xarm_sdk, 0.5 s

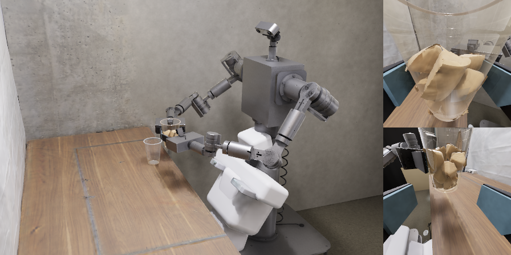R 506 -63 186, 29 94 -15, 96 -29 0, 81. L 524 20 217, 30 -95 -3, -96 -30 0, 76. Camera 1027 1679 890, -32 -88 -34, -94 34 0
right.set_servo_cartesian([505.9, -63.1, 186.1, 178.9, -81.4, 73.9])
right.set_gripper_position(841)
left.set_servo_cartesian([524.5, 19.7, 217.2, 171.8, -88.1, -64.6])
left.set_gripper_position(789)

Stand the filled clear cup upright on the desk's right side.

right.set_servo_cartesian([524.0, 2.9, 173.2, 182.3, -83.0, 70.6])
right.set_gripper_position(846)
left.set_servo_cartesian([524.5, 19.7, 217.3, 172.0, -88.1, -64.8])
left.set_gripper_position(764)
